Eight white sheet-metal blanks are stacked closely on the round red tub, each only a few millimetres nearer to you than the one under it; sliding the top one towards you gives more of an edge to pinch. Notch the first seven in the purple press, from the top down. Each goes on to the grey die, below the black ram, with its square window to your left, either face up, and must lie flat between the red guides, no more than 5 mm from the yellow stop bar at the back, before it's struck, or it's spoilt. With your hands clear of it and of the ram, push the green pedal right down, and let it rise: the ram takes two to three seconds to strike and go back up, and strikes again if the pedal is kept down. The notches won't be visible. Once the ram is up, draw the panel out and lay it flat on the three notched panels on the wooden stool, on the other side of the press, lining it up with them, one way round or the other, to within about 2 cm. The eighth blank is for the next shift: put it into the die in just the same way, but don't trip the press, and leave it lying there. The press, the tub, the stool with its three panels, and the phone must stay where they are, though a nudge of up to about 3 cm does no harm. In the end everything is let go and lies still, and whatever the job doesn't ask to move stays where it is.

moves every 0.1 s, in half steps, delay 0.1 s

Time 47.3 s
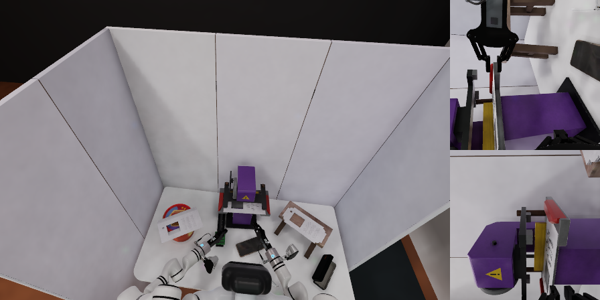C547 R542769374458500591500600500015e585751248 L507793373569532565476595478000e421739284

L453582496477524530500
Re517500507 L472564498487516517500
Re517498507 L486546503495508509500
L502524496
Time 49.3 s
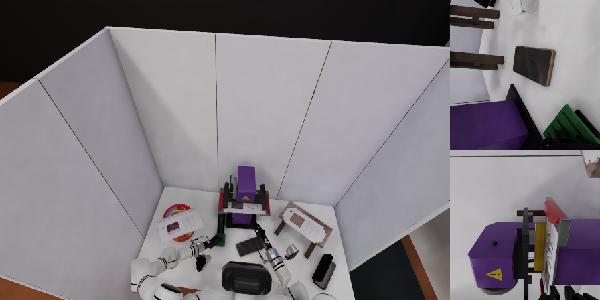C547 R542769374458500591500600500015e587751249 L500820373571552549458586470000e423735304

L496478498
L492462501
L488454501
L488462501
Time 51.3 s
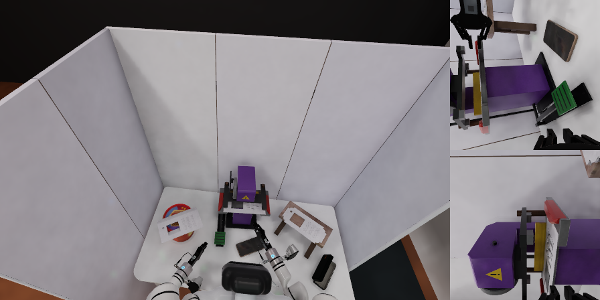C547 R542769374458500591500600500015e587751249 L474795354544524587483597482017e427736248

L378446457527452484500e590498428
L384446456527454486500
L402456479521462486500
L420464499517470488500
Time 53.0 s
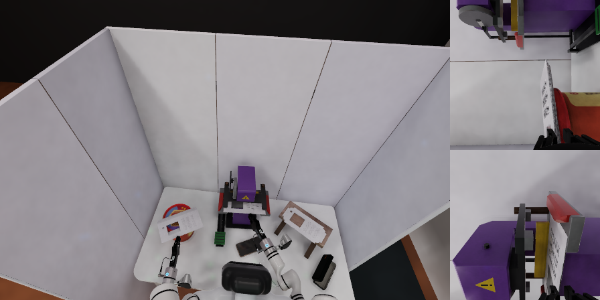C547 R537770387458500591501600500015e585754261 L444786363508499600500600501017e443744247

R486500525 L499514508
R491500515 L503510494
R499500506 L507508485e493494493
R500502502500500500485 L510506477e493490487
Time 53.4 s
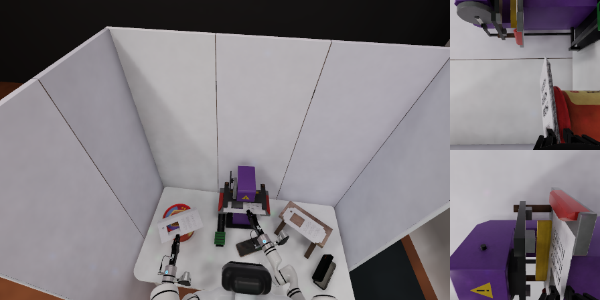C547 R534770391458500591500600500015e585755266 L444787364507498600500600502018e443745249

R500500504500500500485 L510506475
R501484490500500500494 L505500486498498500482
R504470476 L501492494498500500482
R516472452 L502496498496500500490
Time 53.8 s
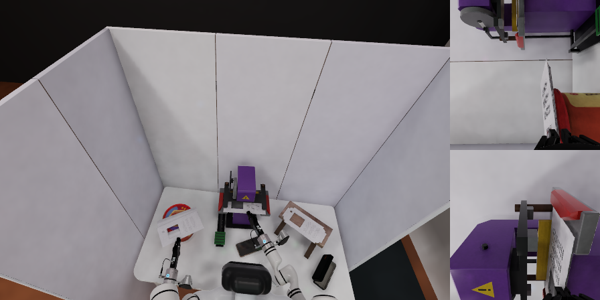C547 R534766389458500591500600500002e587754263 L445785361507497600500600503002e442744246

R531484437 L500502496
R533496445 L500500498e486494497
R526498457 L500496498e484494499
R512496477
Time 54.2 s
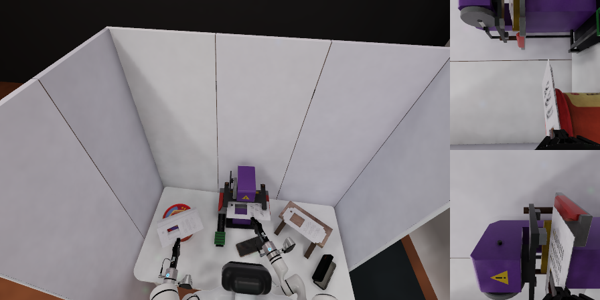C547 R539765379458501591501600499002e590752254 L445785361507499600500600501002e441743245

R505498491
hold
hold
hold
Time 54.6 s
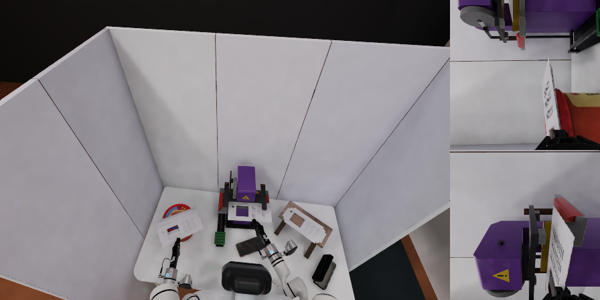C547 R540764377458501591500600500002e591751251 L445784361507500600500600500002e440742244

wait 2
R520498494500506500499 L504478500
R539498490500512500499 L506456501
R569500484500520500499 L532432503502506500499
R590498478502528500499 L557424505500512500499
R610500472500534500499 L591430510500518500499
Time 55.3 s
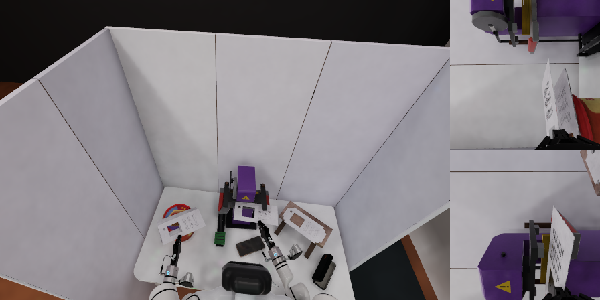C547 R550764375468500595501600500002e587749245 L450774361510499600500600501002e440739240

R616498470500536502499 L609446510500520500499
R622498469500538502499 L626472513500522500499
R620500469500538502499 L630490517500522500499
R618510469500536500499 L636500518500524500499
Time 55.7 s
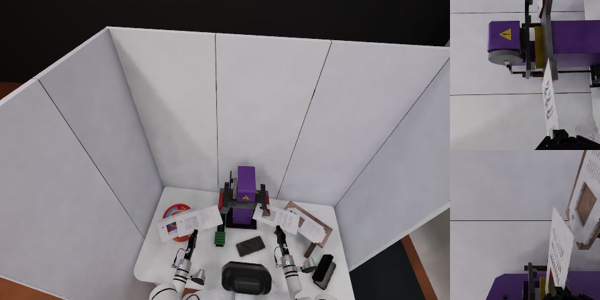C547 R574765369492500600500600500002e578745236 L473765364524500597499600500002e441738238

R616520470500536500499e467494493 L636492518502526498499
R600536473500532500499e478502506 L636496518500526498499
R584544478502526504499 L636498518500524500499e534536547
R557536487502518502499 L628496517502522500499e538534547
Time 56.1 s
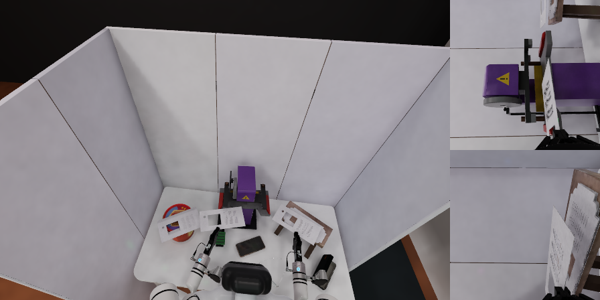C547 R596770362516501599501600499002e571744234 L500766367541500591500600500002e444744246

R536520493502512500499 L620494515502520500499
R514506499 L589494512502516498499
R506504499 L563492508502512498499
Re514500499 L529496505
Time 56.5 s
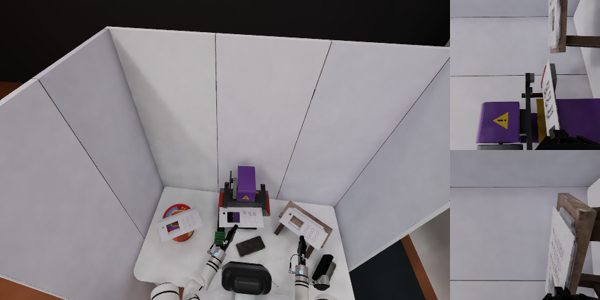C547 R602775361523500597500600500002e571745236 L521765369552500585500600500002e450750255

Re514500497 L510496503
hold
L502496502
L502496502
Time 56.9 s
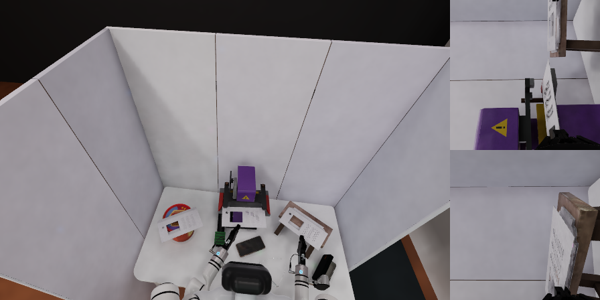C547 R602775361523500597500600500002e572745236 L523766370554500584500600500002e450750256

L502496502
hold
hold
hold
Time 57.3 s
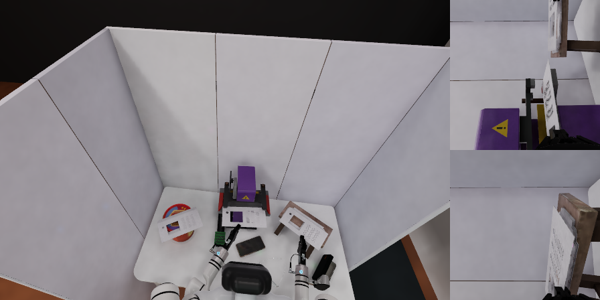C547 R602775361523500597500600500002e573746236 L524765370554500584500600500002e450751257

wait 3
R502510502 L501512516
R502520504500498500499 L501522532500504500499
R504514504500498500514 L502522548
R502502502500500500511e524500500 L503514556502504500499
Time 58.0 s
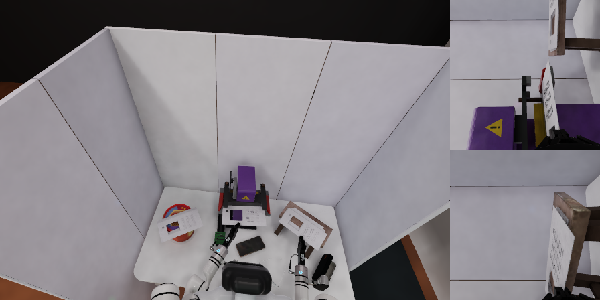C547 R602777361522500597500600500003e574746237 L523768374555500584500600500002e450752262

R502502500500500500508e524500498 L505506560
R500506500 L505500560
R499506484 L506500546
R493504466 L505500530
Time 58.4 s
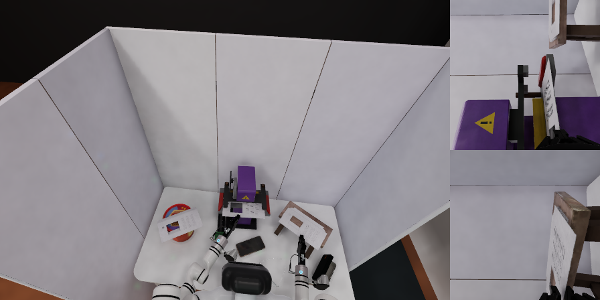C547 R602777361522500598500600500012e577746237 L524770386556499583500600501002e450754274

R489504471 L502500524
R489500485e511492487 L500502524
R479492508e508500499 L501502514
R472490523 L500500504
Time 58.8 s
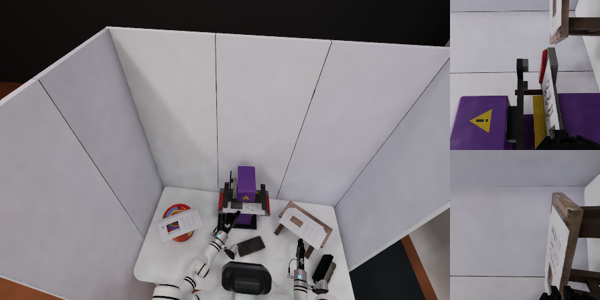C547 R600777357522500597501600500012e577744234 L525770391556499583500600501002e450754279

R476490528 L500502500498500500518e489498507
R488496527 L500502500498500500518e489498509
R506498524 L500504500498502500514
R514500521e529508513 L500508500
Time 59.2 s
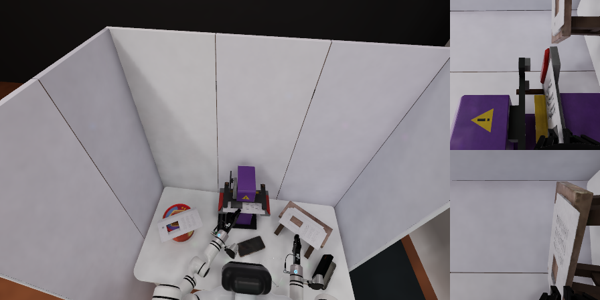C547 R596776362522500598500600500012e576746236 L525769391556499583501600501016e449753280

R518500519e537506513 L486506483
R514502517 L477502466
R509504511 L466512451
R504506504 L461518445
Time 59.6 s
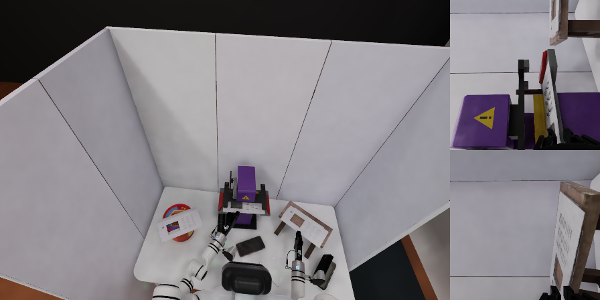C547 R599775366522499598500600501012e580747239 L522770387556499583501600501018e446753276

R489506485 L455546446493504507482
R475504470e504488482 L451568450487510513482
R450502462498494500500e510484473 L449586466478520524491
R436498461500488502500 L450590480471526531500
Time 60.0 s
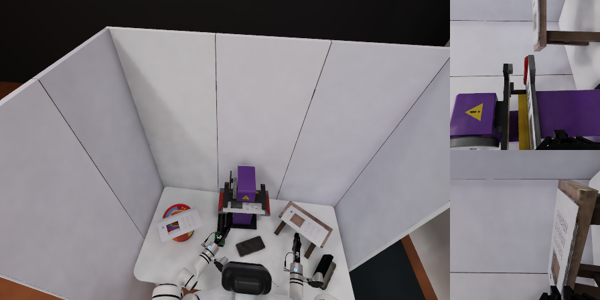C547 R595775362521500598501600500012e581746237 L513780377561508579495600494000e435748273

R414494484500474500500 L453588488469530537500
R396490505500462500500 L453590486467532537500
R386486522500454498500 L455586490473528533500
R380488527498450498500 L455584496477526530500
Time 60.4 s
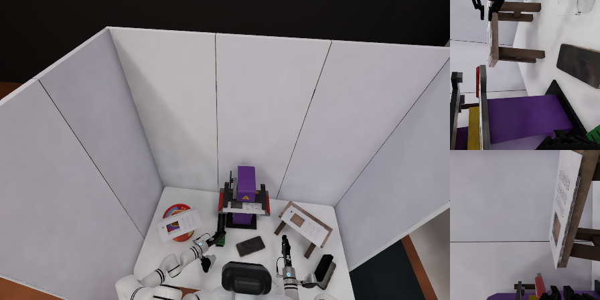C547 R573773361496500600500600500012e589744237 L503800373570543558467590473000e417734293

R380484529500450498500 L476564496486516519500
R380486529500450498500 L486542505497508510500
R399488541500460498500 L498524498
R416490552500470498500 L498508500
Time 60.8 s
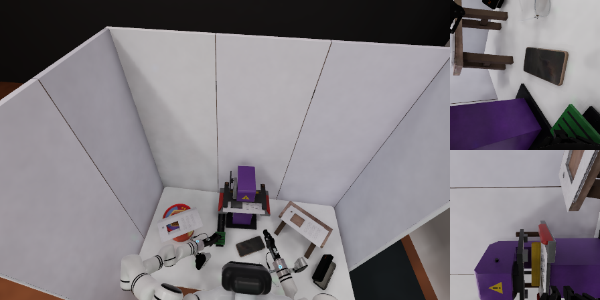C547 R552771367467500594500600500012e600745246 L500810372570552549457585470000e416728304

R446496547500484500500
R469500537
R488504519
R495502507
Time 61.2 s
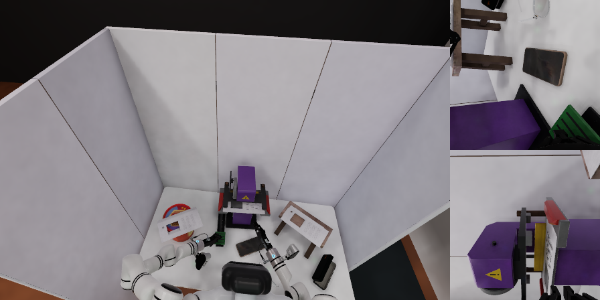C547 R542769375457499590500600501012e603748257 L500811372570552549457585470000e417728305

hold
hold
hold
hold
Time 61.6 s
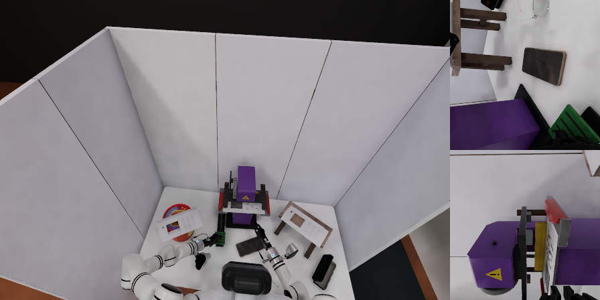C547 R542769375457499590500600501012e602748258 L500811372570552549457585470000e417728305

hold
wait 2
L500516502
L500532502
L504538498
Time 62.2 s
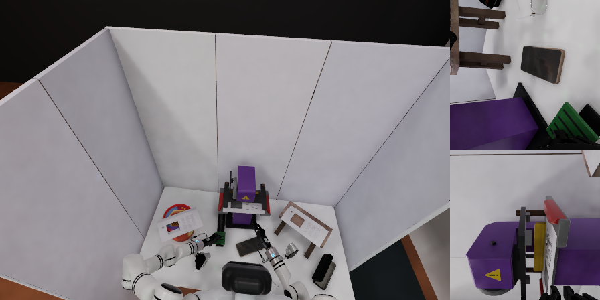C547 R542770376457500590500600500012e602748258 L499813373569552549457585470000e418729305

L508536495
L501538494
L501532494
L499520494
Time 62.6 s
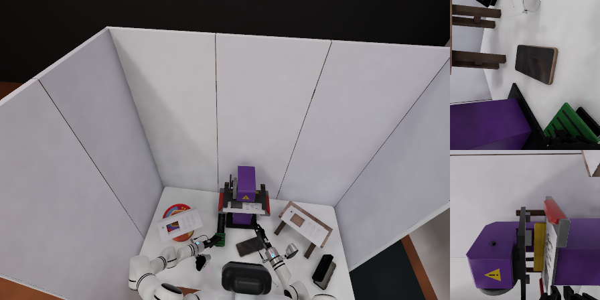C547 R542770376457500590500600500012e602748258 L500818373570551549458586471000e422733305

L499514494
L499488494
L500466496
L487446493502496502519
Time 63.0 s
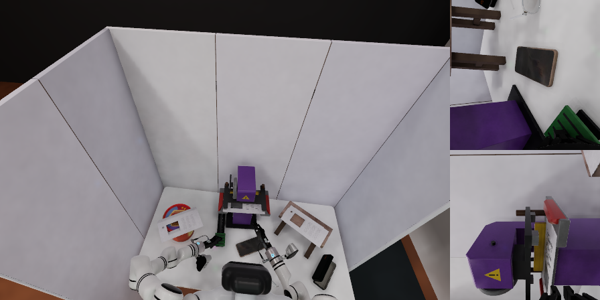C547 R542770376457500590500600500012e602748258 L501815372571551548458586471000e420732303

L477438490504490500519
L459450470510478495516
L448462456515470491500
L424474438517458486500
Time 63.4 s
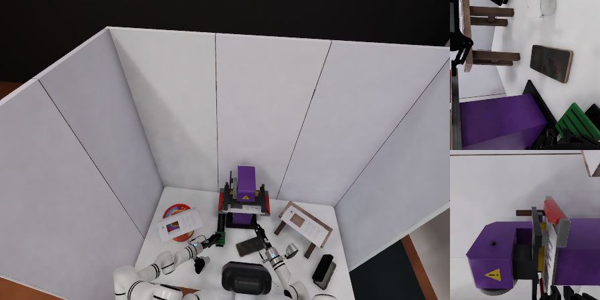C547 R542770376457500590500600500012e602748258 L496805369567546558462589474018e414731290

L416462437521452484500
L402460440522450482500
L393454451524452482500e587502350
L386454458523454484500e586498386
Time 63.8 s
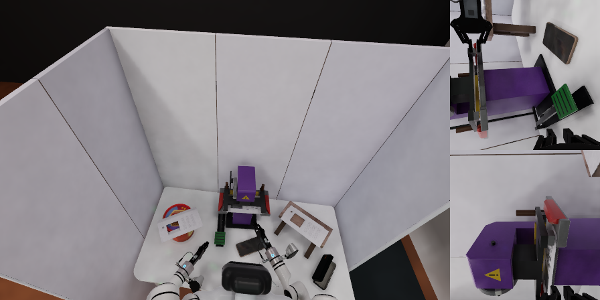C547 R542770376457500590500600500012e602748258 L476796356545525585482597481018e424736252

L388452458525456486500
L388452462525456486500
L390454464523456486500
L413462488517466488500
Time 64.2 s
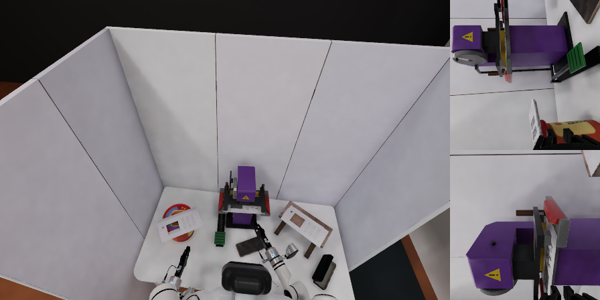C547 R542770376457500590500600500012e602748258 L456787349522508597494600493018e436736239

L430472508513474493500
L458482526510486495500
L477492536504494498500
L490496527
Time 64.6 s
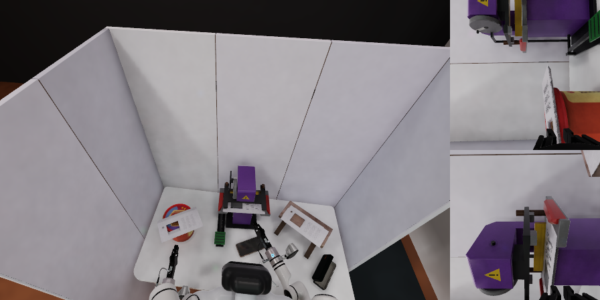C547 R542770376457500590500600500012e602748258 L444783351508500600499600500018e441738238

L497498510
hold
hold
hold
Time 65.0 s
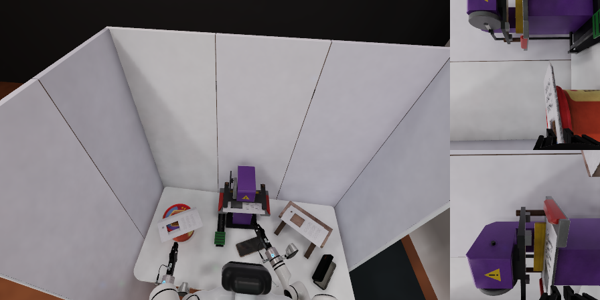C547 R542770376457500590500600500012e602748258 L443782353507499600500600501018e441739240

hold
R491500517 L508512517
R483500534 L515522535
R472496551 L512520545
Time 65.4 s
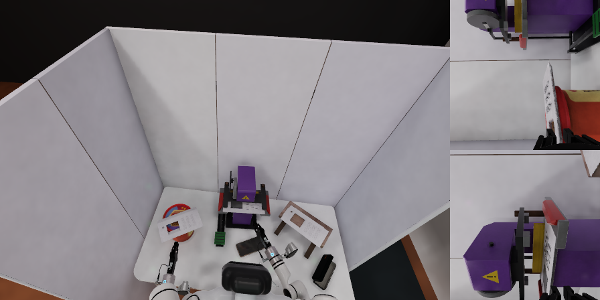C547 R541770378458500591500600500012e601749259 L444784355507500600500600500018e441740241

R467496559 L502512546
R470494549 L492506543
R475492534 L487504537
R484496527 L490510521
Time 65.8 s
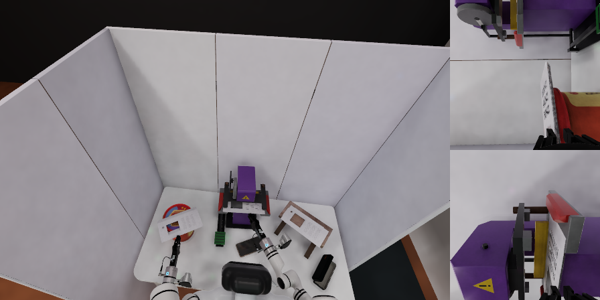C547 R536770388458500591500600500012e596752268 L444786364507499600500600501018e441744248

R484496526 L497516506
R489496515 L503510494
R495496507 L507508483
R498498502500500500488 L510508477
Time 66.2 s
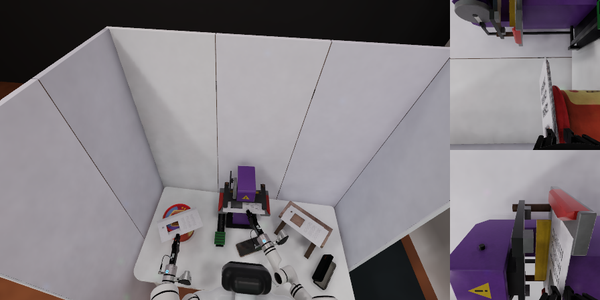C547 R534770392458500591500600500012e594753272 L444787365507498600500600502019e441745250

R498500502500500500488 L510506477
R499484488500500500495e509498489 L507500485498498500481e491490489
R500470474e511496469 L503492494498498500481e485490489
R514470453 L502496496498500498489
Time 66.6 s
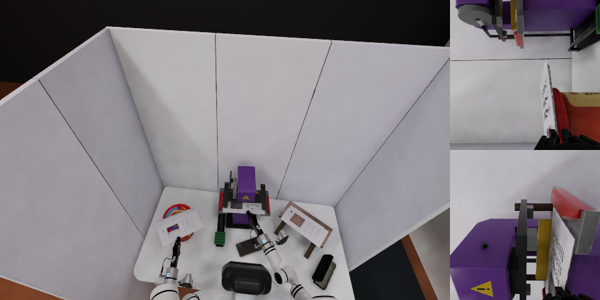C547 R534768390458500591501600500002e595752270 L445786362506498600500600502007e441744248

R529480437 L497502494
R531494443 L498498496
R526496457 L498496498
R514494479
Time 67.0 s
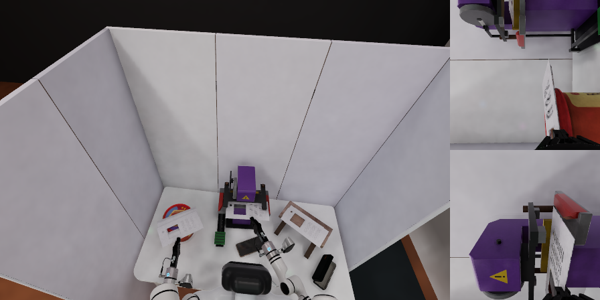C547 R539765379458501591500600499002e600750260 L445785362506499600500600501002e440743246

R505494493
R498494500
R498494500
R498494500
R498494500
R498494500
R498496500
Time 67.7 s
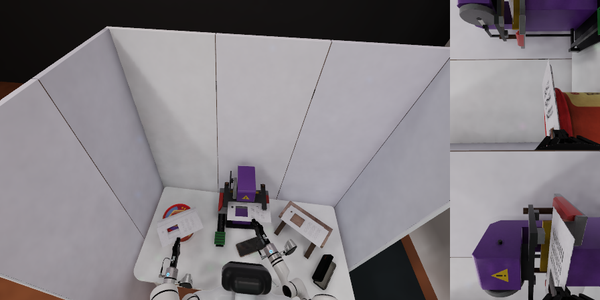C547 R539765378458501591500600500002e601749258 L445785362506499600500600501002e439743246

hold
hold
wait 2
R520500494500506500499 L504478500
R539500488500512500499 L506456499
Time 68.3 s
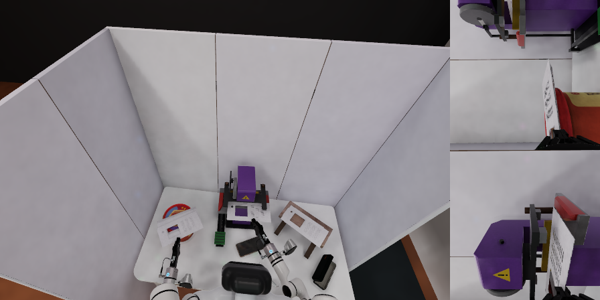C547 R540764378459500591500600500002e600748256 L445783362506499600500600501002e439741244

R573500481500520500499 L532436503498506502499
R594500478500528500499 L555426505498512502499
R614502472500534500499 L589430508500518500499
R618502469500536500499 L609448508498520500499
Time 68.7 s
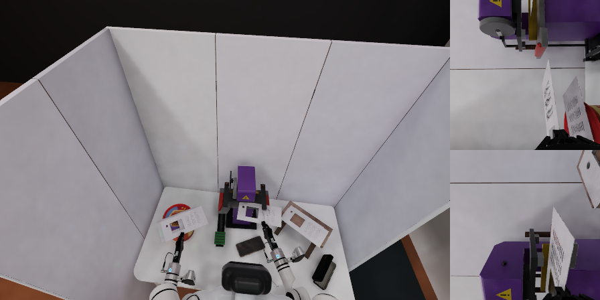C547 R555764374473500596500600500002e598747247 L454770363512498599500600502002e439738239

R624500467500538500499 L627474511498524500499
R622500467500536500499 L632492514500524500499
R620510467500536500499 L636504516498524500499e531532527
R620520467500536500499 L638496518500524500499e533534533
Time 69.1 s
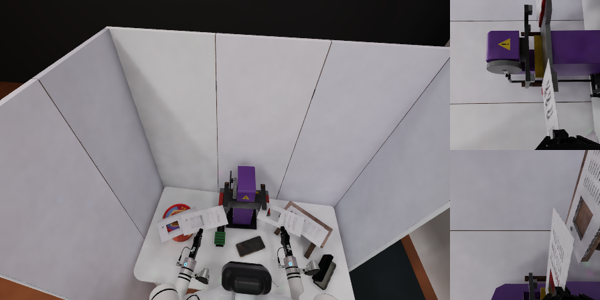C547 R579764367498500600500600500002e592743237 L479765365528500596500600500002e441739241

R602538471498532502499 L636496518502524502499
R588544476500526500499 L638498516502526500499
R559536483500518500499 L630500515500524500499
R539524490500512500499 L622498513500522500499
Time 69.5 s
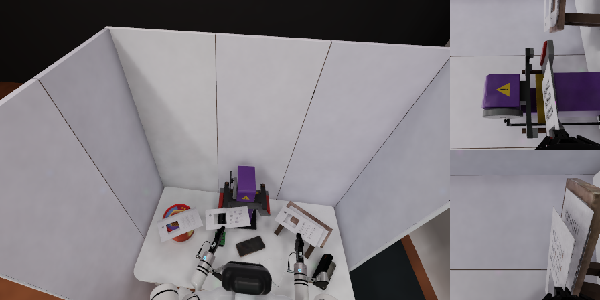C547 R600773361520500598500600499002e588743235 L510765368546500589500600500002e446747250

R518510496 L589498510500516500499
R508504499 L563498506500512500499
L531500505
L512500503
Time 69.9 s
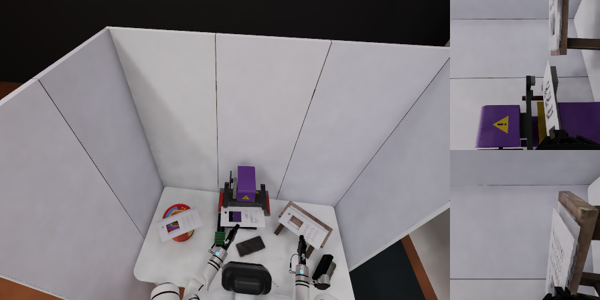C547 R602774361522501598500600499002e587744236 L522765370553500585500600500002e449750256

hold
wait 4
R502508500 L501512516
R504518502 L503522532500504500499
R502516502500500500514 L504518548
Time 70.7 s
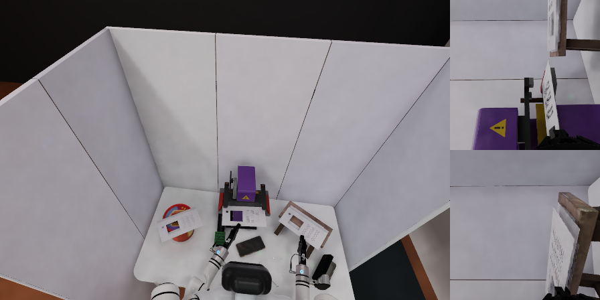C547 R602776361522500598500600500002e587744236 L524767372554500584500600500002e450751260

R498504502502500500511 L505510556
R498502502500500500508 L505504558
R498508500e515500507 L505498558
R495506484e518492494 L504498546
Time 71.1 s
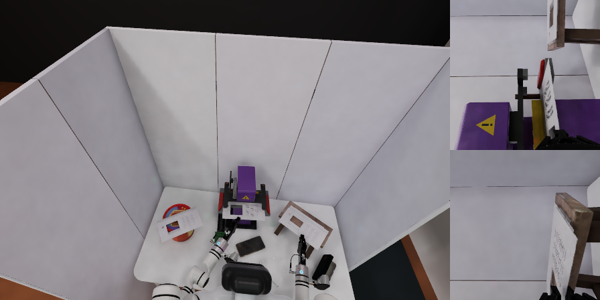C547 R603777361523500597500600500012e588745237 L524770383555500583500600500002e449753271

R491504469 L505496532
R489504471 L504498524
R486500483 L502500522e493498531
R474494506 L501500514e492498523
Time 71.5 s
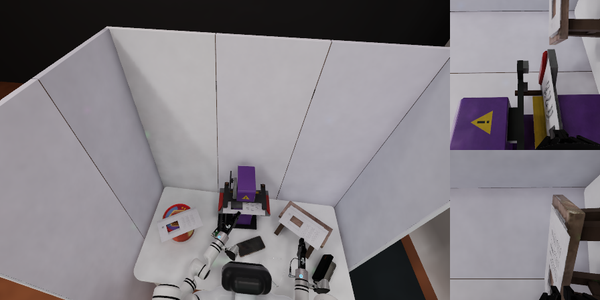C547 R601777357523500597500600500012e589744235 L525770390555500583500600500002e450754278

R466492523 L500500504
R472494529 L500500500502502500518
R488498525e506510520 L500500500502502500518
R506500522e520508518 L500500500500502500514
